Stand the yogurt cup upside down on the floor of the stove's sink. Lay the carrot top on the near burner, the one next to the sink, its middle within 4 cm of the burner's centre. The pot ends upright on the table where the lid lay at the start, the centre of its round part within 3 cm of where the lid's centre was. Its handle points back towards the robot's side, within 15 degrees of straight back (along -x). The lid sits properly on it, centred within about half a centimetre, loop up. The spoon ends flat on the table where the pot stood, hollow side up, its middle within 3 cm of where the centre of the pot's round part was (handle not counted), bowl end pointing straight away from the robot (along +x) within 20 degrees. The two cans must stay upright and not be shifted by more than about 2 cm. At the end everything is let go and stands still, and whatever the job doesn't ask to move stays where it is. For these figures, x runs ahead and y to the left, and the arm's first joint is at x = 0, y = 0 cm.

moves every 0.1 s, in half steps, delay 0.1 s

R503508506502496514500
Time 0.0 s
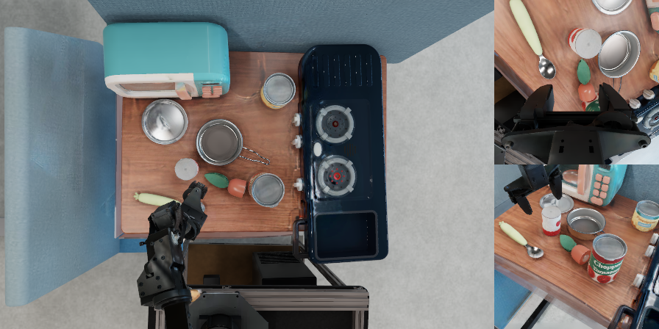C595 R487657234516597521547474584051

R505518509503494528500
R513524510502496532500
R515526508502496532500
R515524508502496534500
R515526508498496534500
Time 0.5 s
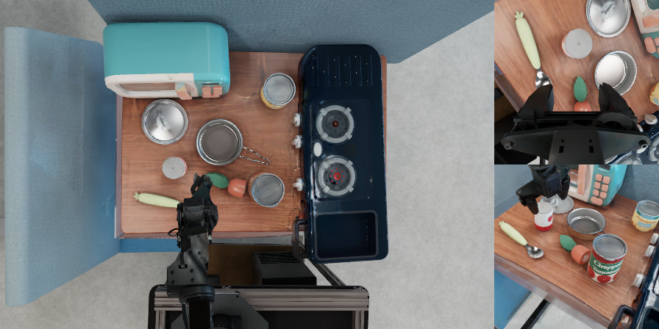C595 R488659238487595529544480588051

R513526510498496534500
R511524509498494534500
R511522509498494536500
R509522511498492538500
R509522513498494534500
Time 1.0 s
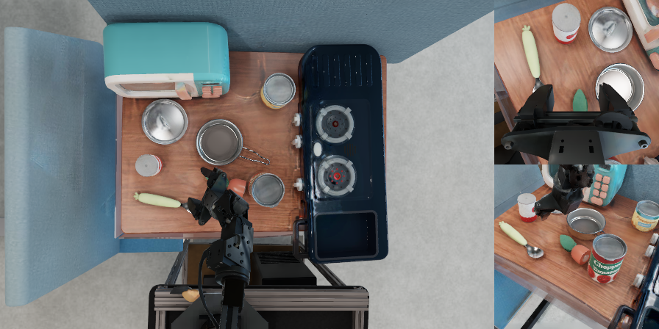C595 R490663240461587528540489591051

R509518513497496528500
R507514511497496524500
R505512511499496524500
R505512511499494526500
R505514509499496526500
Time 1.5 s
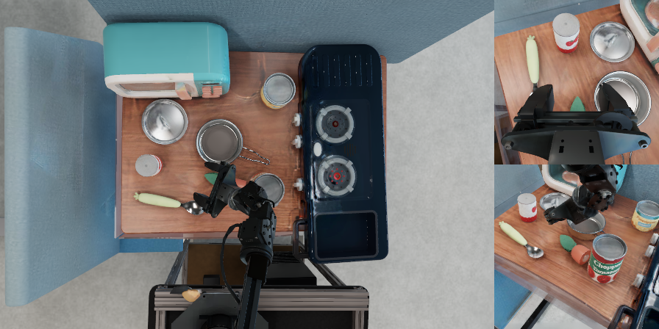C595 R492666243442577526536496593051

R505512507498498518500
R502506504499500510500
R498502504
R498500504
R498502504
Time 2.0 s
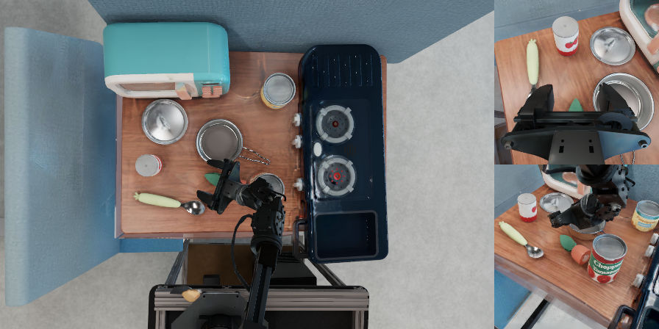C595 R493667243435572525534498594051

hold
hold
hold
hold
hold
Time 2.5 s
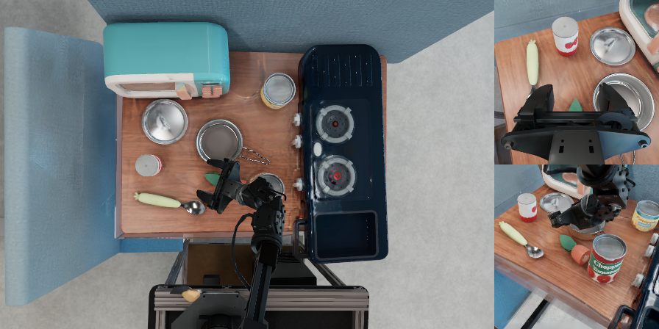C595 R493667244434571525534499594051

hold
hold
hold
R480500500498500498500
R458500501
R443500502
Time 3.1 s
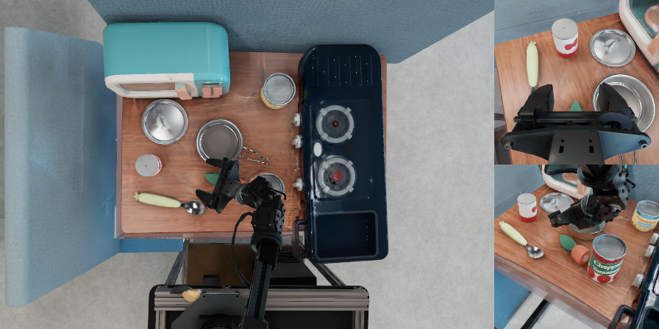C595 R492667244434571525534499594051

R440500499
R446500498
R456500497498500500500
R474500497
R478498496
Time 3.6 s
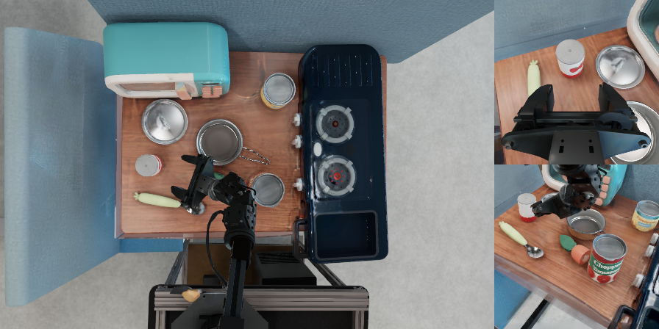C595 R480668245433571524533499594051

R478498498
R476498497
R480500496
R482500496
R480500496
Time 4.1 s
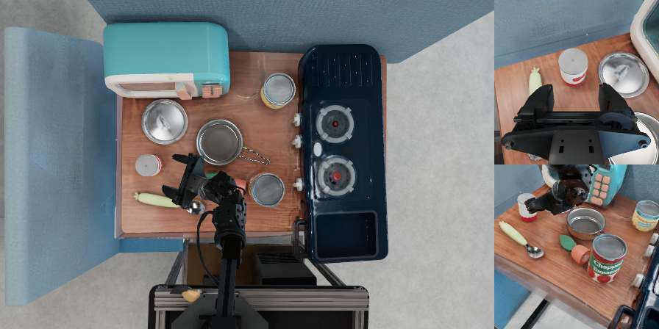C595 R476668246434571524534499594051

R480500498
R486498496
R492498495
R496500496
R496500496
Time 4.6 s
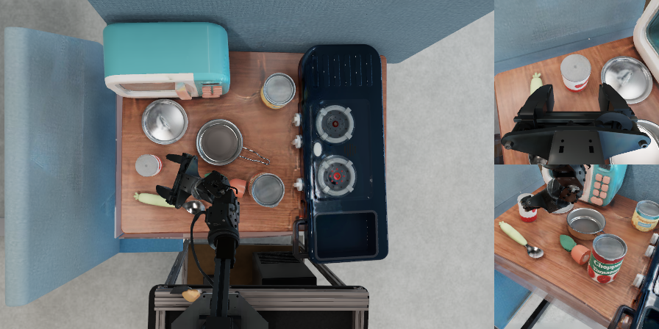C595 R474668246433571524534499594051

R496498496
R496498498
R496500496
R496500496
R498498496
R498498498
R496500496
R496498496
R498500496
R496500496
R484510502
R471522509498500498500
R477516506
R477516504
R477514507
R473516507
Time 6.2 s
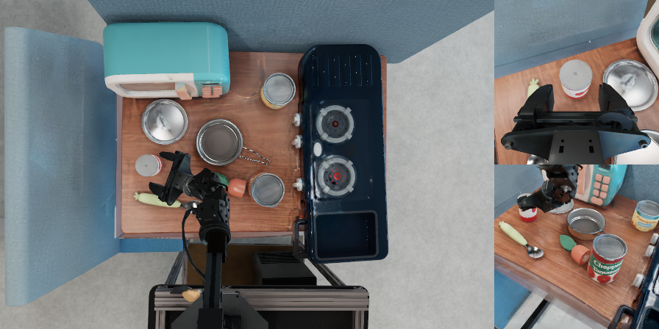C595 R469671248434571524535500594051

R479512504
R481508504
R483506504500502498500
R484506502
R484506502
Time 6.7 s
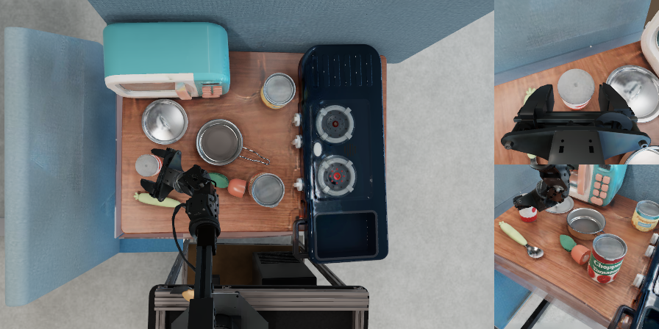C595 R465673249434571525535500594051

R483506504
R485506504
R490504501
R494502499
hold
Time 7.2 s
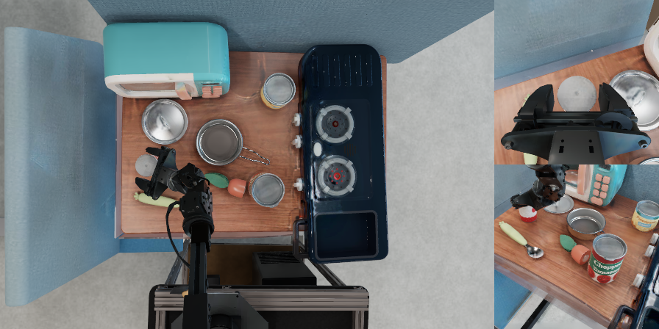C595 R463674250434571525535500594051

hold
R498500500498500500460
R498500500498500500460
R498502498498500500460
R498502498498500500460
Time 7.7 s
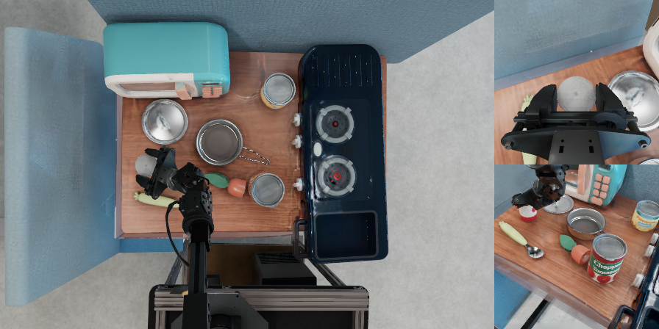C595 R463674250434571525535500594043

R498500498500500500460
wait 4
R498476498498498498490
R496452496499496494490
R518432504496498481490
R538420516493502471490
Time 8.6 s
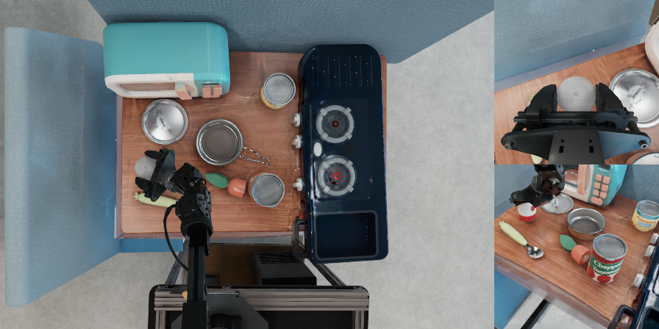C595 R463670249438575521535503593043

R557440527493504469490
R569466528493504469490
R556486520492504479490
R554492522494504479490
R568496524491504473490
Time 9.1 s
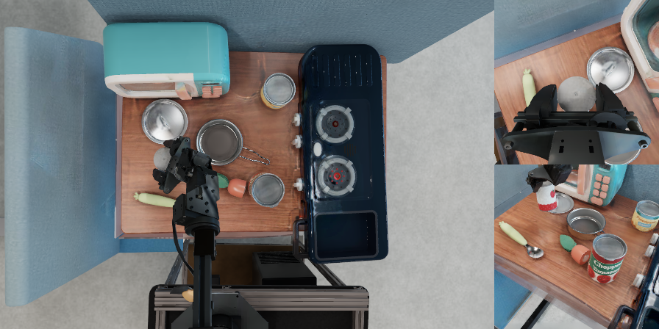C595 R476660253459590516537501593043

R558500519490504479490
R560502519490504479490
R570502522489504473490
R560500521493506477490
R562502519491506477490
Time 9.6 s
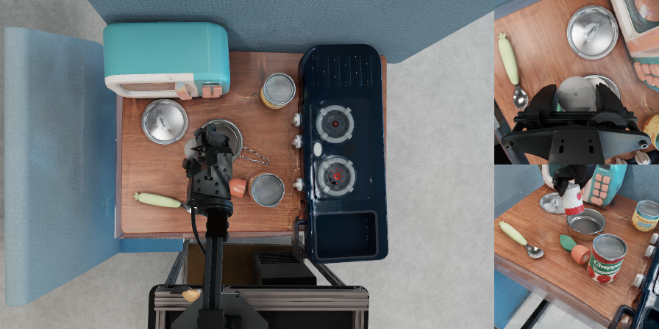C595 R491661258479597509539500592043

R570502518487504472490
R562502517490506479490
R563502511490506479490
R576502506487504472490
R564502505491504477490
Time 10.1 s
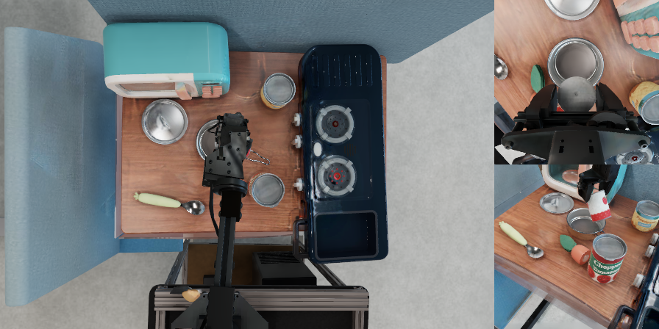C595 R506662261500600499541501591043

R564502499491506477490
R573500492487506472490
R563500493490506479490
R562502485488506479490
R569504474485506472490
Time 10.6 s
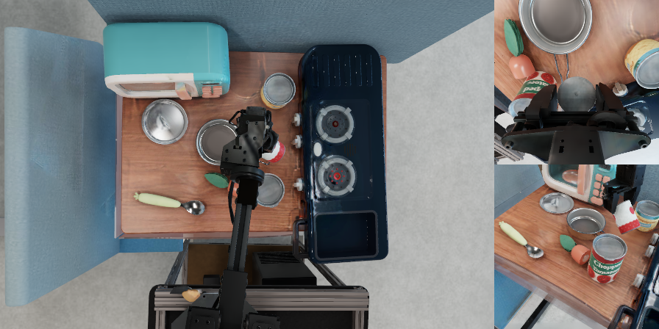C595 R520662260519598489543501590043

R559502478488506479490
R559502474488506479490
R568500471485504472490
R557502474486504478490
R560504470486506478490
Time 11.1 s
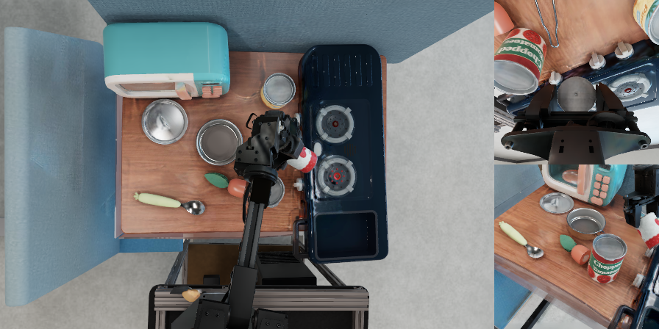C595 R535662255538590480546500589043

R568504465485506474490
R556502470486506478490
R556506470486506480490
R555506472486504478490
R553508472486504478490
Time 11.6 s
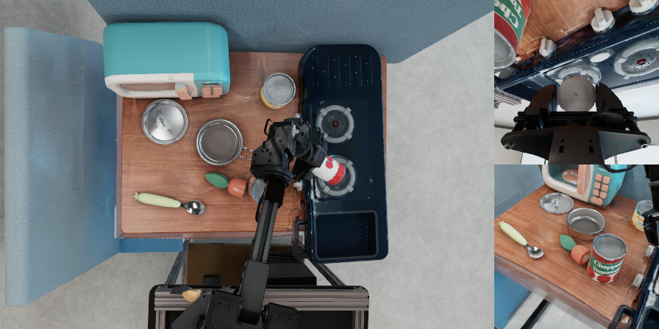C595 R548663249554579470548500588043

R537506478489504487490
R528508483495504491490
R528508487497502492490
R528510487497502494490
R523510489497502494490
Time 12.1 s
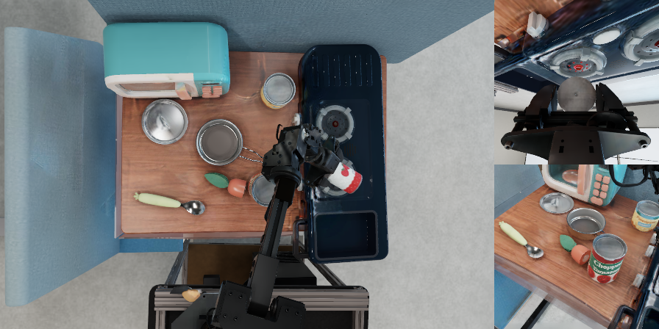C595 R555665246559572465550501587043

R519506492
R515506494
R511510495
R509512495
R509514495
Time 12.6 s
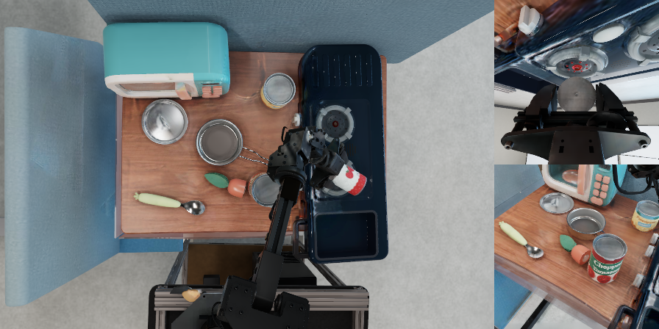C595 R557667245560571464550501587043

R507510495
R507504495
R507502495
R507500495
R507502495
R506500497
R507500495
R506500497
R506498497
R506500497
R506498497
R506500497
R506500497
R507500495
R504506496
R506510497
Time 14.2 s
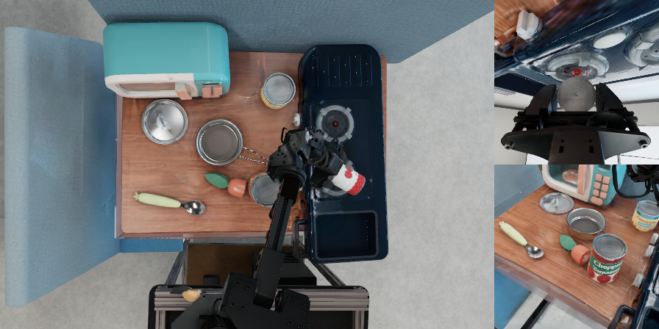C595 R558668245560571464550501587043

R506516497
R507512495
R505506494
R507500495
R506500497
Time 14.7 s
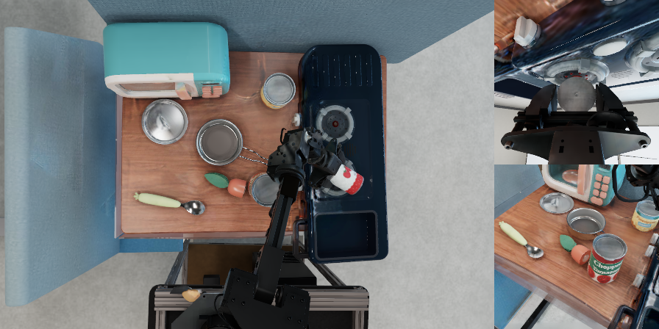C595 R558671245560571464550501587043

R504500496
R507500495
R507500495
R504500496
R505500494
R507500495
R504500496
R504500496
R506500497
R506500497
R506500497500500498514
R506498497500500498509
R504498496500500498508
R507498495
R504492496507500509500
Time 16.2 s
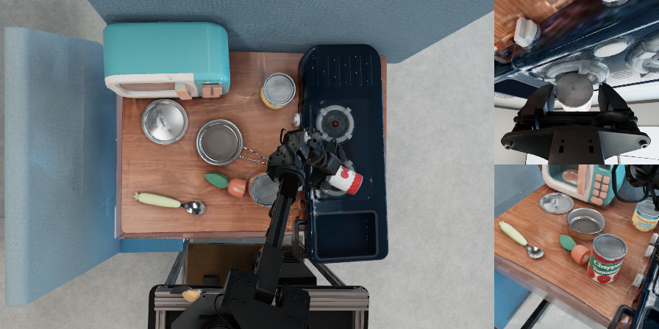C595 R558671245560571464550501587050

R502488498512500519500
R505486494517502528500
R509482495521504530500
R511484493521502530500
R513486493521502529500
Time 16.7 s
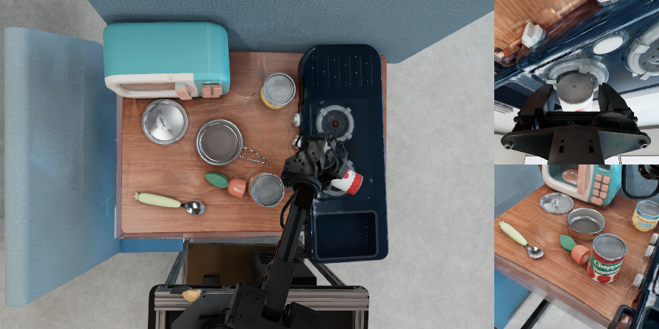C595 R557670245541588475549502587050

R515488494521502529500
R519490494521502529500
R521490492521504530500
R521490490521504530500
R523490493521504529500
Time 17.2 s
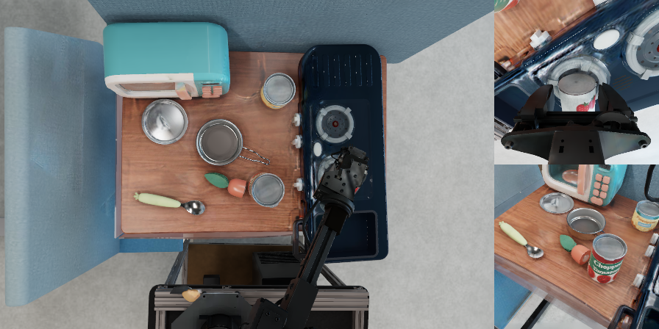C595 R559669244513599490549502587050

R521492490519504528500
R519494488519502530500
R520498486517502532500
R519504488517504532500
R519506488517504532500
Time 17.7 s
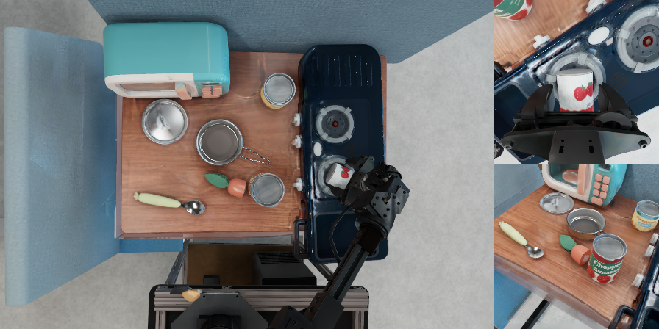C595 R562668243486599508550500587050

R517506488517502532500
R517504488519502530500
R517504490519502530500
R515504490519502532500
R513504491519502532500
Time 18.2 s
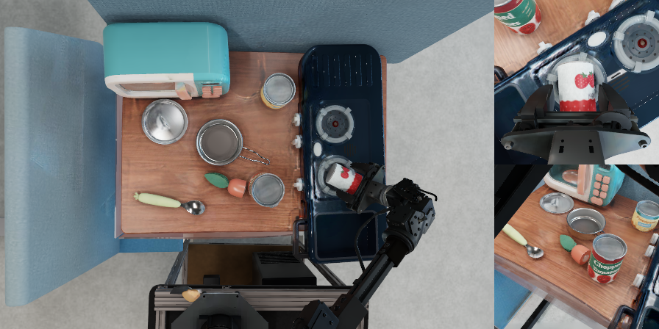C595 R564668242461589522550501587050

R513508491519502532500
R511512493519502530500
R509512495519502530500
R507508495510502519500
R507504495501500506500
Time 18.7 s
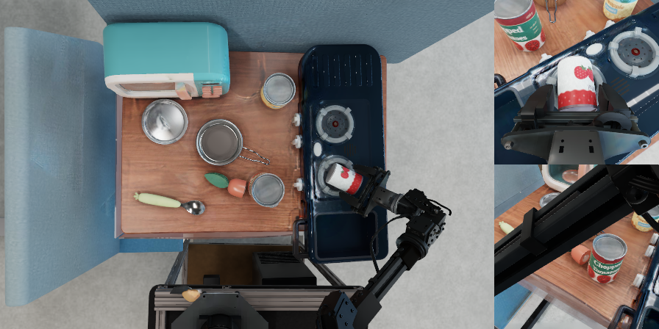C595 R565670241439571535550501586050

R504498498
R502498498
R502500496
R502500496
R502500496
R502500498500500500460
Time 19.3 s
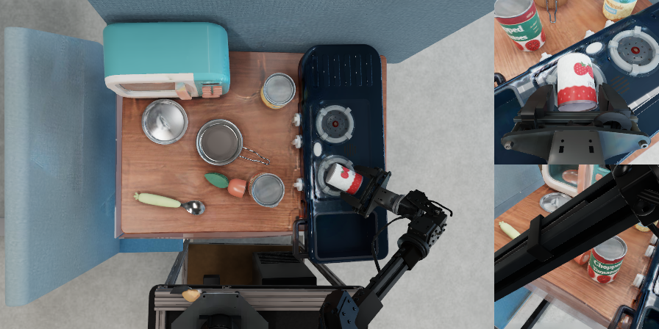C595 R565670241438570535550501586050

R502500498500500500460
R502500498500500500460
R500500498500500500460
R500500498500500500460
hold
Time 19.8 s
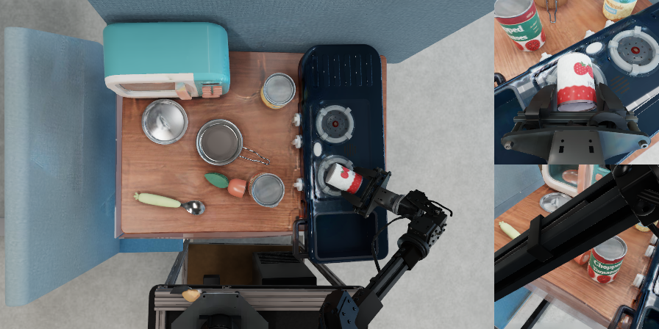C595 R565670241438570535550501586044

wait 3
R503482494496500496490
R503462490493502491490
R502462484486502478490
R498470480479500468490
R496478477480500462490
R494480477480498464490
R493480475480498464490
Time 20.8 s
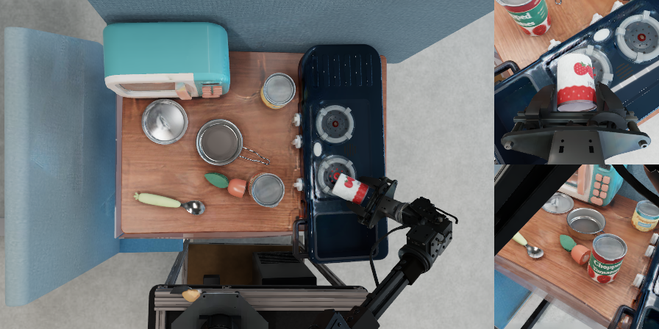C595 R567665235456586525551501586043

R497484473480500464490
R495484471480500464490
R495486471480498464490
R495486471480498464490
R495486471480498464490
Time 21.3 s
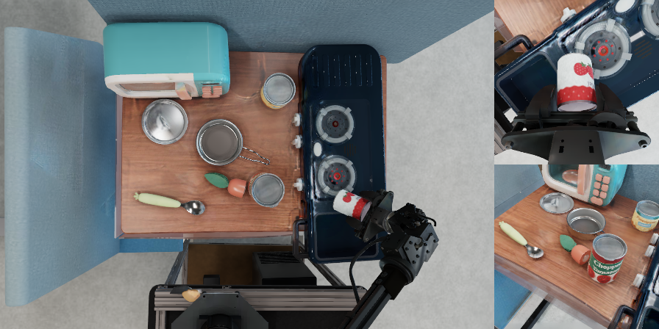C595 R567663227486599507551501586043

R495490471480498464490
R495490471482498464490
R495492471480498466490
R495494471480498466490
R495500473482498464490
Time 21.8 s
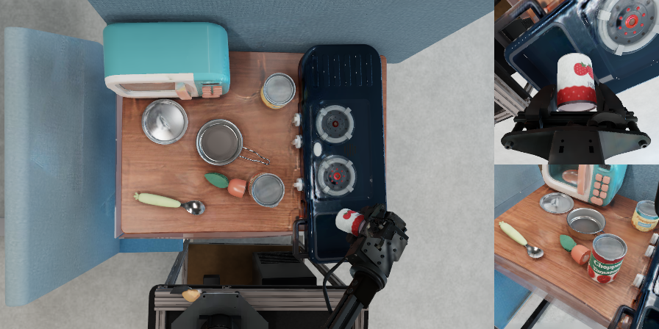C595 R567662219517598488551502586043

R495504473482496464490
R495512475480496466490
R494518479480498466490
R494526483479498468490
R491530487477496469490
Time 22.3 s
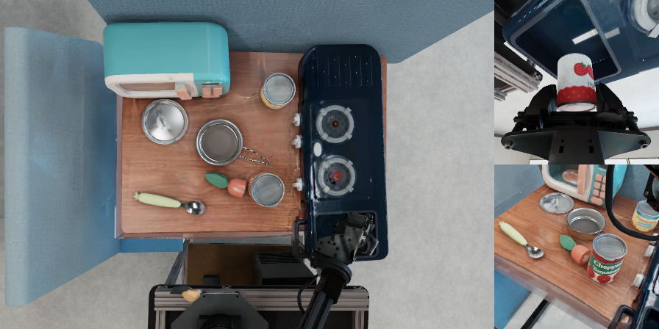C595 R568664212549582470552500585043

R492524495486496482490
R492524499491496491490
R498520498493500491490
R496522498493500493490
R496520498493498493490
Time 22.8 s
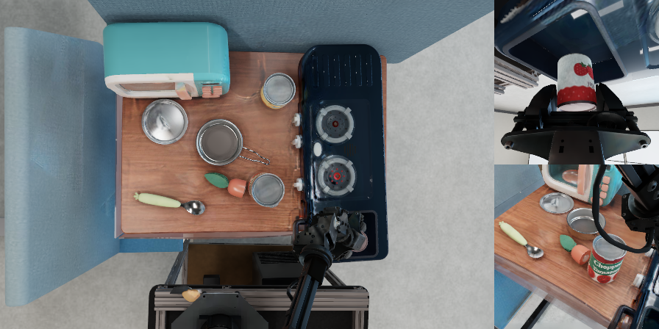C595 R567670211558573464551501586043

R496518500496498496490
R496518500
R498516502
R498514502
R498508502
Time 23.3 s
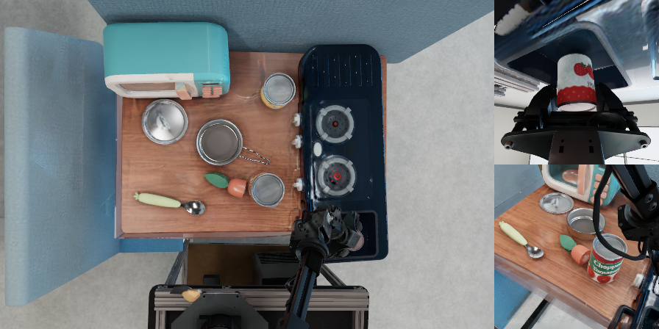C595 R567674211559571463551502586043

R498504502
hold
hold
hold
hold
hold
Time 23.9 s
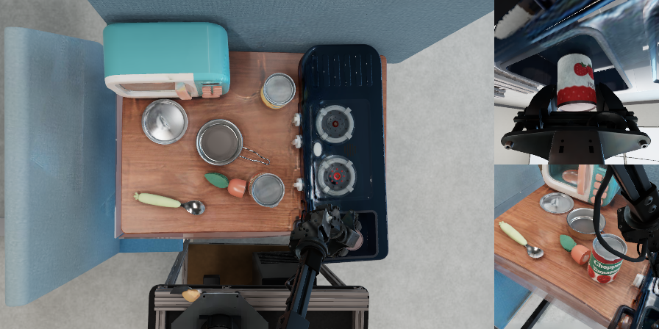C595 R567674211560571463551502586043

hold
hold
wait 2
R498500502500500500514
R498498500500500500509
R500498500500500500508
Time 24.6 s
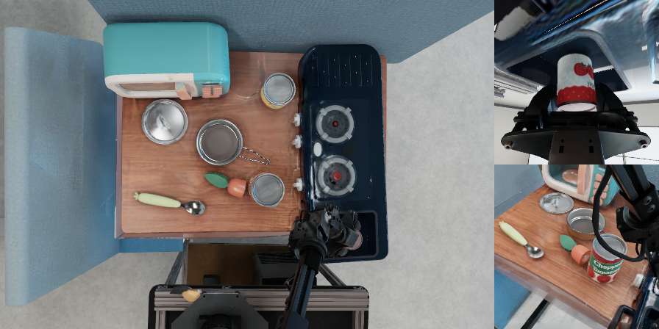C595 R567674211560571463551502586047

R500496500
R492478503
R481458504500502502500
R456460499504498504500
R438466495509494507500
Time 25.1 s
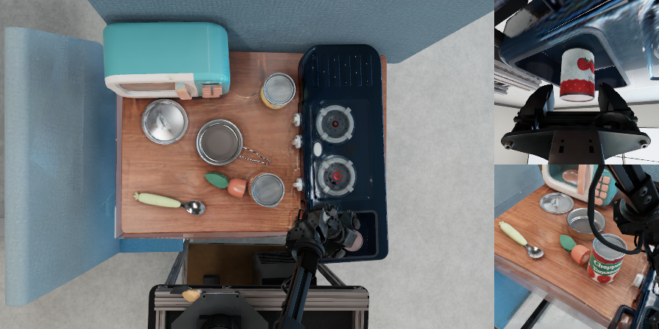C595 R564671211559572463550503586051

R434476495509492509500
R437484489509492507500
R432496482507492509500
R432500478505494509500
R432500482505494509500
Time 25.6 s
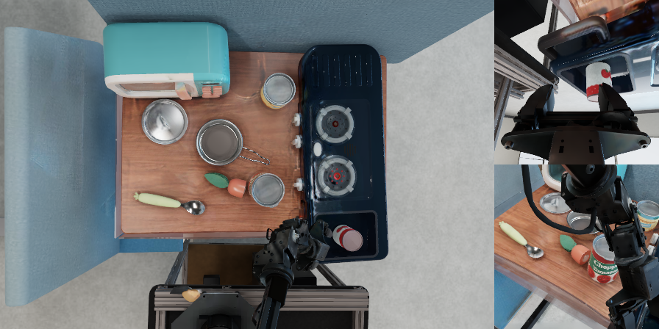C595 R546668207556577470544503590051

R429504486505494509500
R431504488505494509500
R430506500505492509500
R428506512505492509500
R432506517503492508500
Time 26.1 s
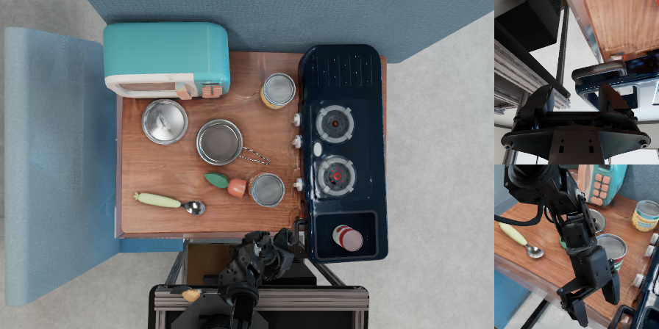C595 R529670206551583477538503592051

R435506527505492509500
R435508537505494509500
R439508539503494508500
R443508544503492508500
R449508543503492508500
